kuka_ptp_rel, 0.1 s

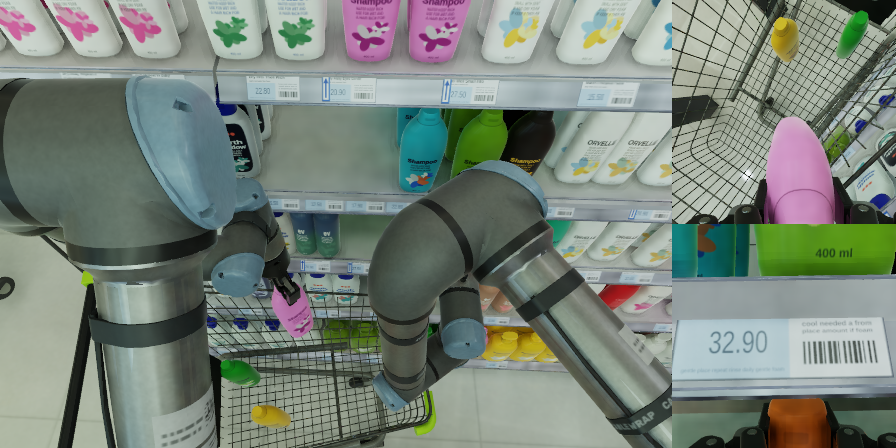R joints -53 -173 -108 95 53 3, 634 -195 -88, 100 -1 -7, -1 -100 -1, 36. L joints -88 -134 -121 -24 82 -128, 458 153 -191, -16 -14 -98, 74 64 -21, 44. Camera 72 1 749, 52 5 -85, 5 -100 -2

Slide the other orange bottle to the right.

R: PTP_REL {A1 -0.80, A2 -0.04, A3 -0.16, A4 0.25, A5 0.79, A6 -0.08}
R: GRIP(0.5)
L: GRIP(4.7)
